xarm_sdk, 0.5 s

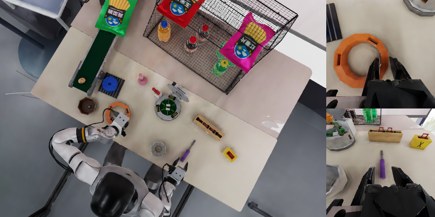R 186 -190 53, 85 -8 -51, -10 -100 0, 37. L 227 146 18, 56 -11 -82, -19 -98 1, 21. Camera 263 -42 1268, 8 4 -100, 47 -88 0
right.set_servo_cartesian([185.8, -190.0, 53.3, -180.0, -59.1, -5.5])
right.set_gripper_position(387)
left.set_servo_cartesian([226.6, 145.6, 18.1, 179.6, -34.6, -10.7])
left.set_gripper_position(221)

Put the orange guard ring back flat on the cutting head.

right.set_servo_cartesian([185.8, -190.1, 53.4, -180.0, -59.0, -5.6])
right.set_gripper_position(399)
left.set_servo_cartesian([227.8, 146.8, 18.2, 180.2, -35.4, -11.5])
left.set_gripper_position(0)
